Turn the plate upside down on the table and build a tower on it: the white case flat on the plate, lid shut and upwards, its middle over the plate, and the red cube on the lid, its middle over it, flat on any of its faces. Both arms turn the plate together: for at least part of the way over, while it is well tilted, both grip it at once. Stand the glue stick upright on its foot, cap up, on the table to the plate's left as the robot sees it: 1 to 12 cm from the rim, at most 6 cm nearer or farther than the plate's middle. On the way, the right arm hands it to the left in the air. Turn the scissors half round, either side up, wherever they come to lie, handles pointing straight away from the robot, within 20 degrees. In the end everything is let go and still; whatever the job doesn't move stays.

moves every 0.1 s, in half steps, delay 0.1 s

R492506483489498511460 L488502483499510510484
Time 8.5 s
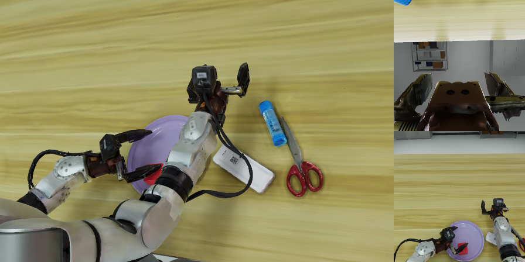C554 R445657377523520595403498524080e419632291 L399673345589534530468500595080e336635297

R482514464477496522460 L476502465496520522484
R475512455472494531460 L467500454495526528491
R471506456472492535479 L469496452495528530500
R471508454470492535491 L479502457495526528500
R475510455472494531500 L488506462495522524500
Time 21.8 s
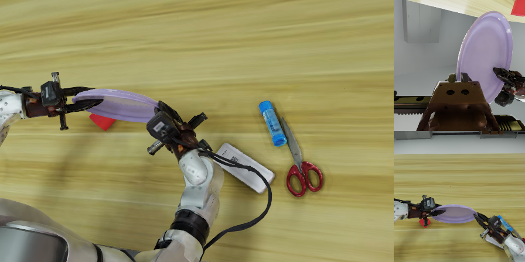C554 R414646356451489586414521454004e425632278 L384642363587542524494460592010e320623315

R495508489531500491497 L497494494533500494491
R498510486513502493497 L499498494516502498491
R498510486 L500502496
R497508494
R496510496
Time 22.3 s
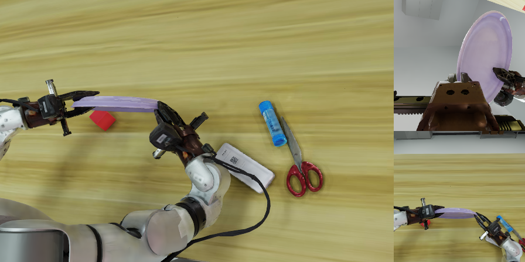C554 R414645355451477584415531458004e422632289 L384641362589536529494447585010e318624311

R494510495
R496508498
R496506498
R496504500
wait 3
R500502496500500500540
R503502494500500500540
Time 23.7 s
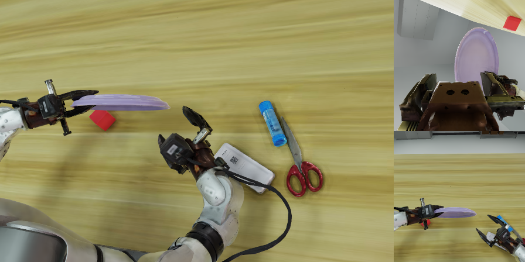C554 R420651346447499585419530450067e429631273 L384641363588536532492446583010e318624310

R548504467466498484500 L504528482530500505491
R552506466465498486500 L504536480534498506491
R556506466465498486500 L506534481534500506491
R558508464466500484500 L506534481534500506491
R558508464466500484500 L506534479534500506491
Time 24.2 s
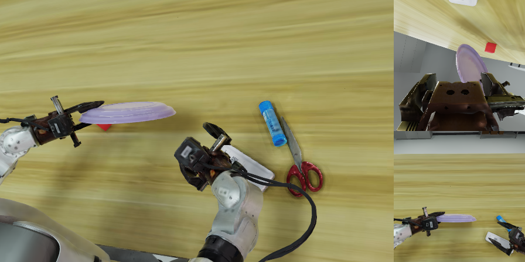C554 R430656335446534577426523437068e440621263 L384648360586530541493426567010e318627305

R558508464466500484500 L507536477534500506491
R558508464466498484500 L507536477534500506491
R551516476466498482500 L505536476533500508491
R542524487466500482500 L505538476533500508491
R524540503464500480500 L504538478533500508491
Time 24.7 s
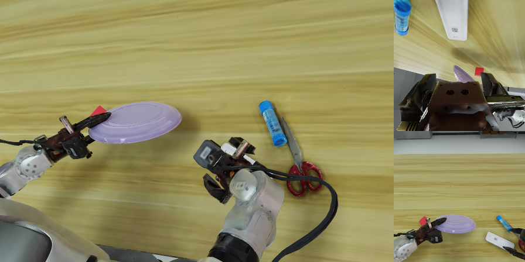C554 R440661328449560562430513430068e445614263 L384654357584522550496411546010e319629301

R511554511460498479500 L506540479532500506491
R502562518460498479500 L504542480532500506491
R502566518460498479500 L504544482531500508491
R505568511468502484500 L501544488529500507491
R505560507475502487500 L501538490527498507491
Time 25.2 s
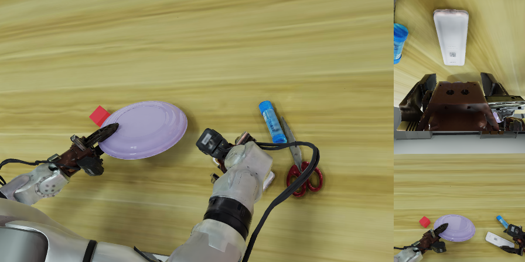C554 R439672331456579542434503425068e446615272 L385660355583512555498403525010e322630300

R508550503483502490500 L501534490521500506491
R509538505491502493500 L501528490515500506491
R511528505 L503522492513500506491
R511520507 L503520490510500503491
R511514509 L503518490508502503491
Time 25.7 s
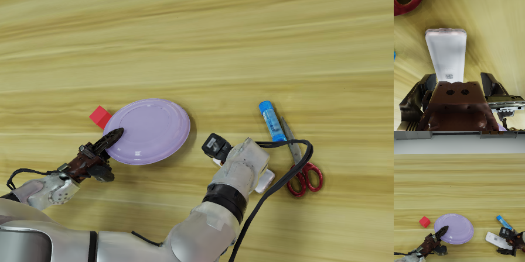C554 R438683331459585533434497425068e443619279 L385665355582506558501400510010e325632301

R509512509 L503516490506502503491
R507512509 L503516490506502503491
R506518505 L503514490506500503491
R504516504 L503514492506500503491
R504510502 L503512492
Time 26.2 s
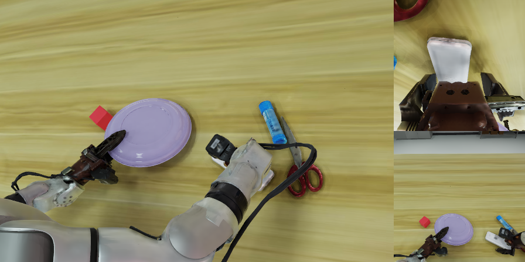C554 R439686332459585534434498425068e442621282 L385667355581504558502400504010e327632302

R506502505 L505510491
R506502503 L503508490
R506502503 L505506491
R506502505 L505506489
R506502505 L505506491
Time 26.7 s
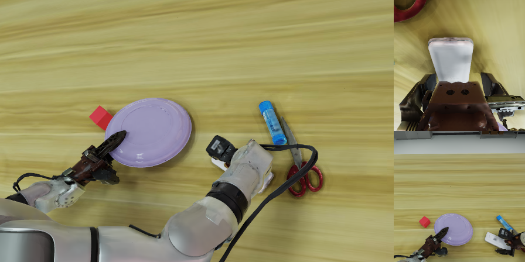C554 R438686332459585533435498424068e441621282 L385667355581504558502400503010e328632302

R506502503 L503504492
R506502503 L503504494
R506502503 L500502496
R506502503
R506502503
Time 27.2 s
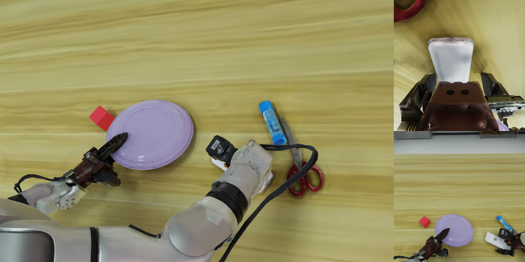C554 R438686332459585533435498424068e441621282 L385668354582504558503400503010e328632302

R506502505
R506502503
R506502503500504496460 L500498500500500500540
R506502503500504496460 L500500500500500500540
R509502505500504496460 L500500500500500500540
R510502503502504496460 L500502500500500500540
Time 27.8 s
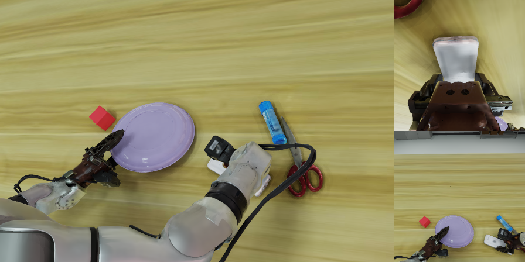C554 R438686332458585533435498424047e441621282 L385668353582504558502400503045e328632302

R510502503502504498460 L500502502500500500528
R508502503502504498460 L500502500500500500514
R510502501
R510502503
R508502503
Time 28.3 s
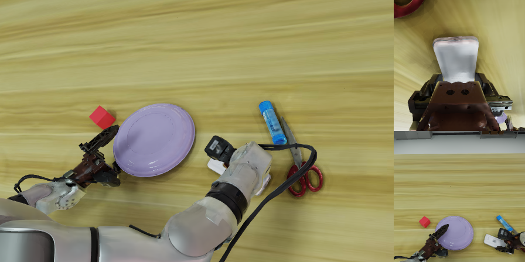C554 R438686332458584534436499423047e441621282 L385668354582504558502400503079e328632302

R508502503
R508502503500506498490 L502502502495500507500
R510502501500506496490 L502504502490500513500
R510502501500506496490 L506510505483500524500
R510502503 L507516509479498530500
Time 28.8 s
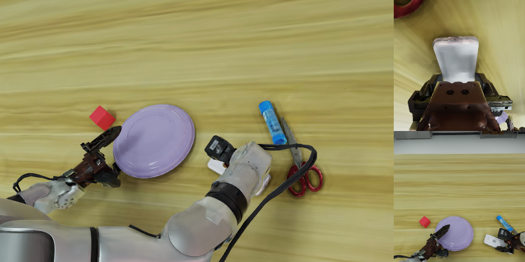C554 R438686332458584534435499424047e441621282 L386670353582513556511401508079e327632301

R510502501 L507518513476498534500
R510502501 L505520511474498535500
R510502501 L503520510474498537500
R510502501 L503518510474498535500
R510502501 L501516508474498535500
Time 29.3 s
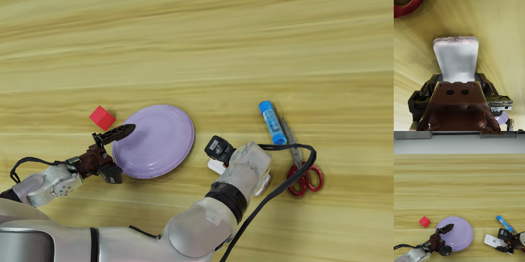C554 R438686332459584534435499424047e441621282 L387674354575542551535409524079e326631302

R510502501 L499514506474498535500
R510502501 L500512500472498535500
R510502501 L498512498472498535500
R510502501 L491510493474498535500
R510502503 L483510488474500533500
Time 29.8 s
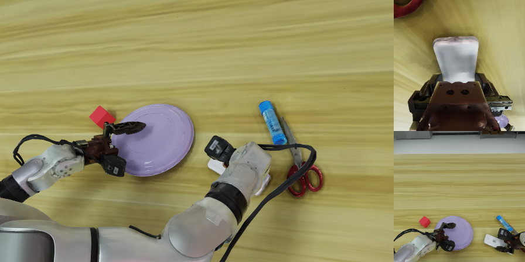C554 R438686332459584534435499424047e441621282 L387678355556573539559431542079e327631306

R510502503 L463504474483500522500
R510502501 L446500460491500511500
R510502503 L453496467
R510502503 L455488471
R510502501 L449486468
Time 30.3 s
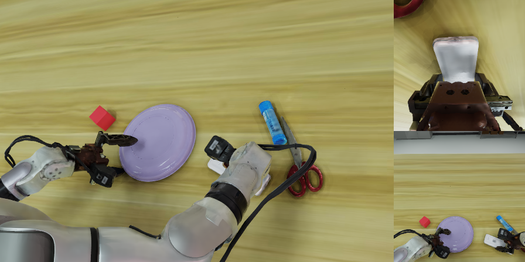C554 R438686332459584534435499424047e441621282 L377680347548582532567442547079e322629303

R508502503 L455486473
R508502503 L479462488495486489500
R510502501 L492442497488474483500
R510502501 L487438505482464478500
R510502501 L485442512480462478500
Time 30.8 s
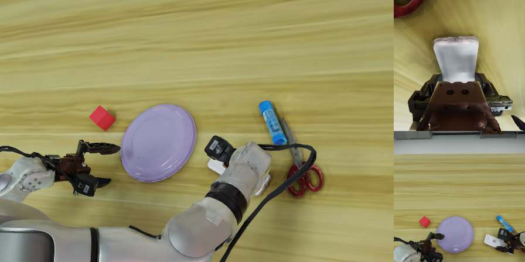C554 R438686332459584534435499424047e442621281 L371673342550580533556441558079e316628297

R508486503 L481462526480460478500
R506472505500506498490 L480476534480460478500e511508491
R497446508500506500490 L477490540480460478500
R488422521504506502490 L473500543478460479500
R474420533506504503490 L471502545478460481500
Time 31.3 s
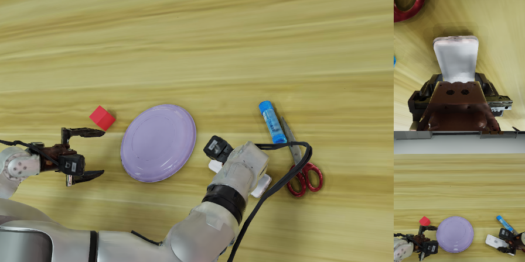C554 R438683331462587532433499426047e443619279 L368668348553577536530443577079e317629295

R461432540506504503490 L473502545478460479500
R446454548504506502490 L473502543478460479500
R442466554506506501490 L473502543478462479500
R433478555504506500490 L473502543478462479500
R432486553 L473502543478462479500
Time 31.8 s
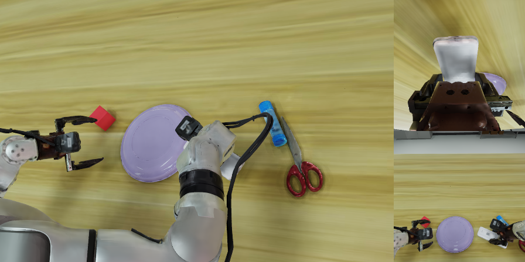C554 R428674339462586534431499428047e444618280 L364669357554575539499454589079e320630298

R455488539 L481502528483472486500
R458490537502504500490 L481500528485474486500
R451490543504504498490 L478500532484470484500
R455488539 L483500528487476487500
R459488540504504498490 L481500528486474484500
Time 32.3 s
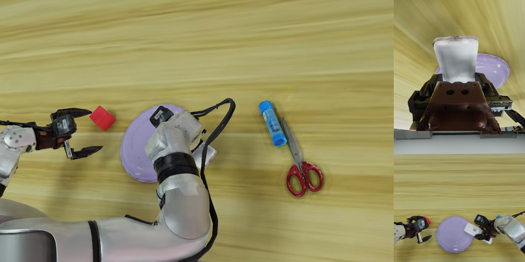C554 R415673346462586535429497429047e439622288 L361670364554573542475467591079e323631301

R455488545504504498490 L480500532484470482500
R457488539 L483498526487476487500
R461492538502504498490 L481500528485474486500
R453490545502506498490 L480500532484472484500
R455488541 L485498528486476484500
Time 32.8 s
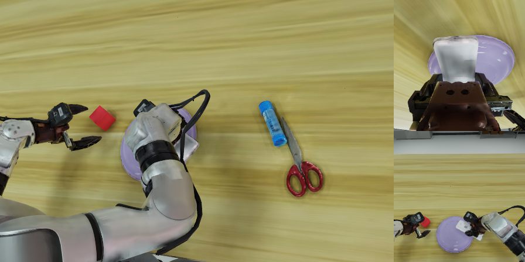C554 R405673353463586536428498431047e432623295 L358670369553572544456479587079e326631305

R463494538 L481502526486474484500
R461498540 L480500532484470482500
R451506543506502501490 L482512538482468482500
R466516536 L484528534484470482500
R481518528 L492540521489482489500
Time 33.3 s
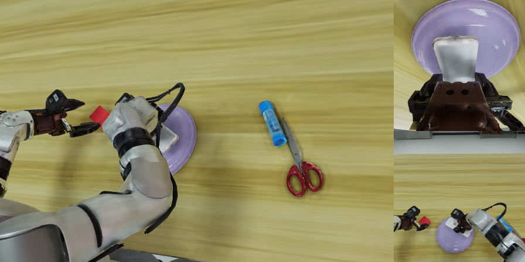C554 R395675359464586536426498432047e423623303 L355671376552571547437495578079e329629311

R491510523 L498538514497490494500
R496504518 L501530508
R494498515 L503522508
R492496515 L503514508
R490494517 L503512508
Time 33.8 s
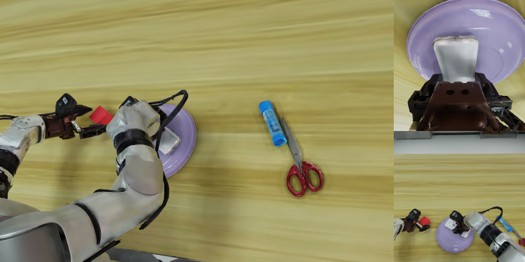C554 R394680361466587536425498433047e420624304 L355680378551572547432500573079e332628315

R492494515 L503510506
R492492515 L503510508
R492494513 L503510508
R495494511 L501506506
R497492512
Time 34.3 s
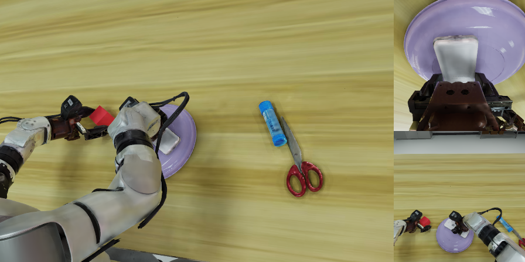C554 R393681362465586537426499433047e419624305 L355683379552571547432500573079e333626318

R497492510 L499494506
R497492508 L501492508
R495492507 L499492508
R495492507 L499492506
R497494508 L500496504
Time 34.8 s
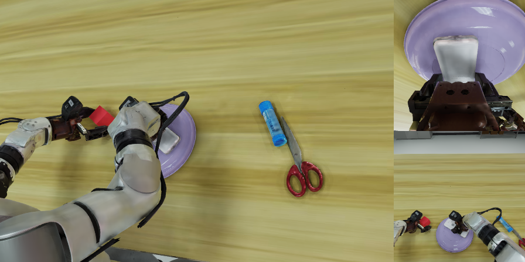C554 R393681362465586538426499433047e419624305 L355683379552571548432500573079e334626319

R497494508 L500496504
R497494506
R496494504
R496496504
R498496502
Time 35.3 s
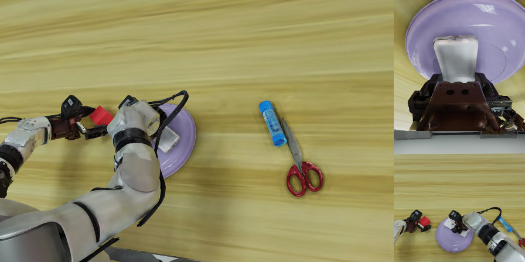C554 R393680363465586538426500433047e419623305 L355683379552571548432500573079e334625319

hold
hold
hold
hold
hold
R500500500498502500514 L500500500498500500460
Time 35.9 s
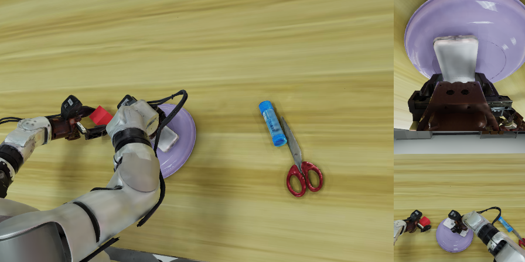C554 R392680363465585538426500433047e418623305 L355683379552571548432500573079e334625319

R500500500498500500514 L500500500498500500460
R502502500500500500512 L500500500498500500460
L500500498500500500460
L500500498500500500465
R500504496 L500500500500500500465
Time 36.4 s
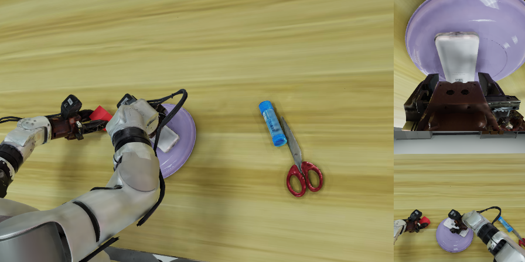C554 R392680363465585539426500433059e419623305 L355683380552571548432500573036e334625319

R500502496 L502500500500500500465
R509474493500506498500 L502488498500502500490
R517444490502512496500 L504474498500506500490
R517436490504514496500 L506470499500506500490
R532450487506516497500 L512456499500510500490
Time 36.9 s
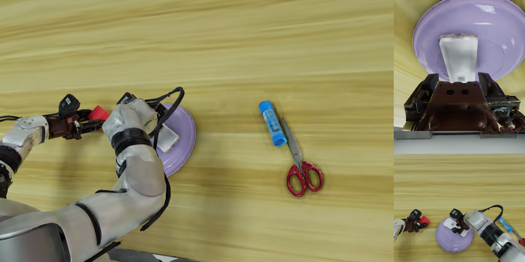C554 R395675362468586540424502436059e422624303 L355681379553571547433501574036e333626317

R556466484506516497500 L513444495500514500490
R558476488504514496500 L513448495502514502490
R559482493506514497500 L517460492502514502490
R566492489506514497500 L525468489502512502490
R580498487506516497500 L526470487502512502490
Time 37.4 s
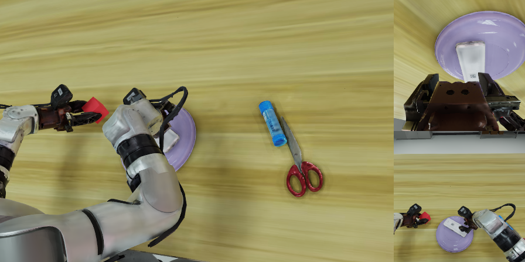C554 R408671357477586546417507445059e429625297 L359670378558570542440501580036e331628315

R578494491508514497500 L536478484502514502490
R578494491508514497500 L547486479500514502490
R578496491506514497500 L549492475500514502490
R578496491508514497500 L549496475500514502490
R582496489508516497500 L551500474500514502490
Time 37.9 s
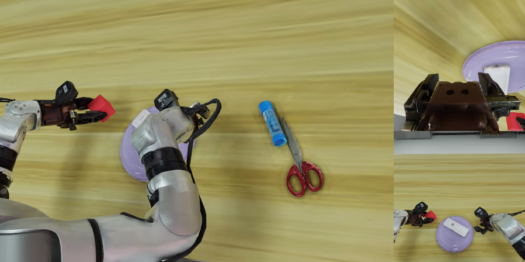C554 R425671354485585551412512454059e436624289 L368667374561570536448501586036e333629314

R584498487506516497500 L553500474500514500490
R584498487506516497500 L555500474502514500490
R586498486506516497500 L555500474502514502490
R586500486506516497500 L553500474502514502490
R588500486506516497500 L553500474502514502490
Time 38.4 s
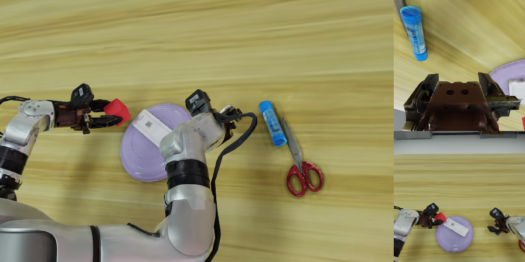C554 R440672351492584554408516463059e440622284 L379667369565570529457502590036e337630313

R590502486507518495500 L557498476502514502490
R584502485507516495500 L553500478502514502490
R570518488504514496500 L549506479502514502490
R557528490504510496500 L542516481502514502490
R545532491502508496500 L536516484502514500490
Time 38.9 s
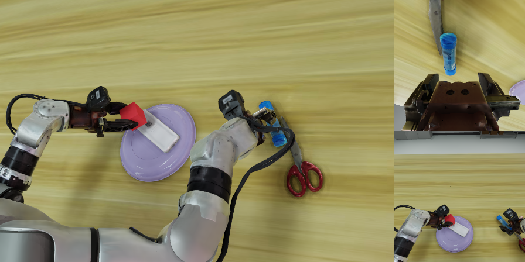C554 R455674349499582558406518472059e442621282 L389667364567570523466502594036e341630313

R529530495502504496500 L525518489502512500490
R516528498 L519518492502510500490
R510526497 L515516494502508500490
R510522497 L515512494502506500490
R510518497 L513510495502506498490
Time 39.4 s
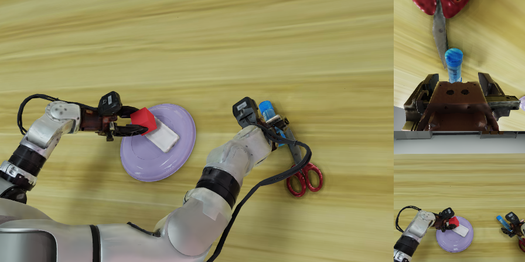C554 R458681348500581559405519475059e440622285 L393671362568571519472501596036e343630314

R510518497 L513510495500506498490
R511518495 L513508495500506498490
R509518495 L513508495
R509514495 L513506495
R508506497 L510502497
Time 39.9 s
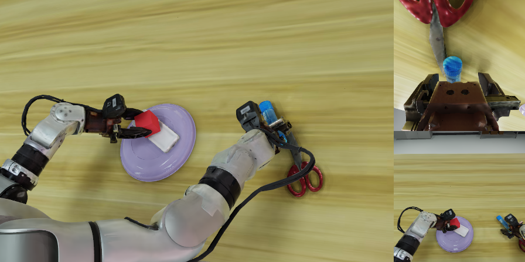C554 R459684349501581559405519475059e438622288 L394674361568571517475501597036e344629314

R509502495 L508500497
R507502495 L506500497
R507502495 L506498497
R507502495 L506498497
R507502495 L504500496
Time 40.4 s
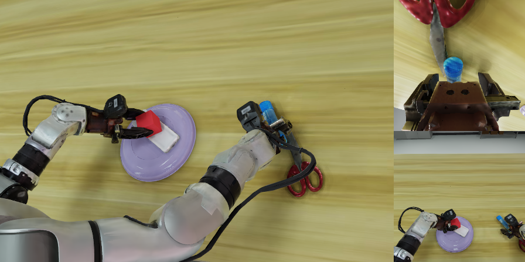C554 R459685349501580559405520475059e438622288 L395674361569571517475501597036e344629315

R507502495
R505502494
R504502496
R502502496
R502502496
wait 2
R500502498500502500460 L500500500500502500533
R500502498500502500460 L500500500500502500533
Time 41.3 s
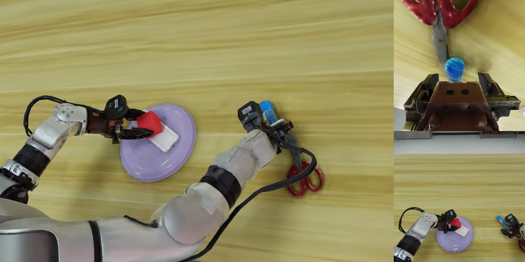C554 R460685348502581559405520475046e438622288 L395674361569570517476501597039e344629314

R498500500500500500460 L500500500500502500528
R495496506502498502473 L498500502500500502509
R495496506502498502477
R497496506502498500478
R499496506502500500478
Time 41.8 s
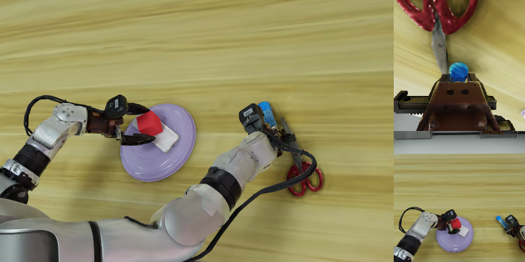C554 R460685347502582558405520476023e438622287 L395674361569571517476501597068e344629314

R494476503507498505490 L490476497491496491500
R490454501513496510490 L483450492482492480500
R472422503522492517490 L474430495475488471500
R456400511530490521490 L474424497473488471500
R429400524533488526490 L472426503471488471500
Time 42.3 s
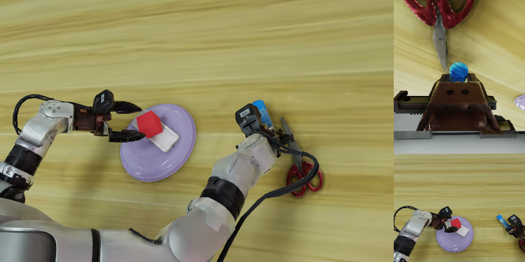C554 R458679346496578563405517474023e440622281 L392666360575565512473513595068e342630314

R412410534535486526490 L469430509471488471500
R409432536532488524490 L470438515473490473500
R418446533528492521490 L474444517477490475500
R426456530524494519490 L476452515480492478500
R429458526522494517490 L474458515478490479500
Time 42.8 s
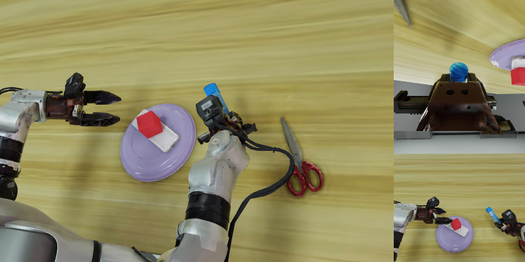C554 R440664351478561576406507467023e440623273 L387652362585551507472535589068e338627317

R427460526522492517490 L474456517478492479500
R427462524522492517490 L476456515480492480500
R423464523522492519490 L476458515480492480500e474480519
R421464523522492519490 L478458516478490479500e472478517
R423464521522492519490 L480460516478492479500
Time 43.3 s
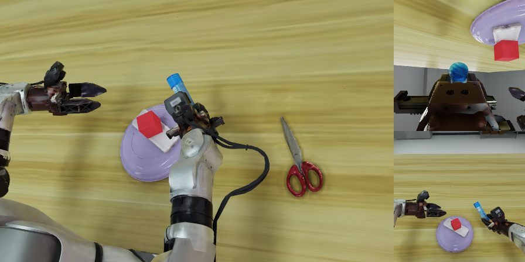C554 R424657356467546582407501462023e436627273 L382643366591540506473551582068e335624321

R421468521522492519490 L501470510478492479500
R419468521524492517490 L509480509480492480500
R419472519522490517490 L513484510482492482500
R430478516521492512490 L529494509486492484500
R440484513517494512490 L541502509489494489500
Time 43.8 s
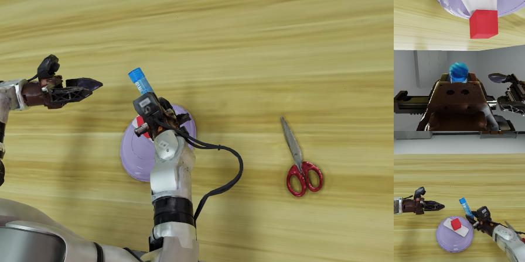C554 R407651361457528586410494456023e429631275 L383639368596529505477565572068e335621324

R448488512513494510490 L545506507491496491500e521498506
R463492508509496507490 L535506508496496496500e513494508
R475494505507498505490 L530508505
R484494502506498503490 L526506503
R488494501 L522502504
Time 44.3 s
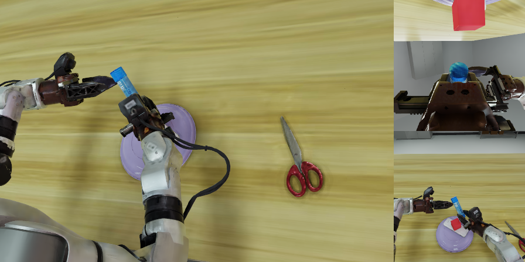C554 R399650363453519586412493454023e425633277 L392640368597525506478569569068e339621325

R488494501 L518502504
R488494503504500504490 L516500504
R486494502 L516502504
R486494502 L516502504
R490494501 L510502503
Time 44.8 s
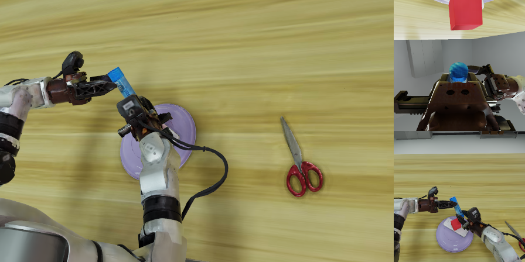C554 R398650363453518586412493453023e424633278 L396641369597524506478570568068e342621325

R492494501 L504500502
R492494501
R492494501
R494494501
R494494499
R496494500
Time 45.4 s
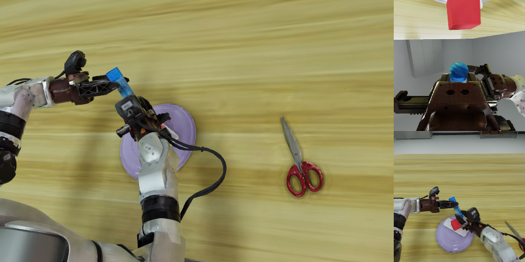C554 R397649363453518586412492453023e424633278 L397641369597524506478570568068e342620326

R498496500
hold
hold
hold
L500500500500500498460
L500500500500500498460
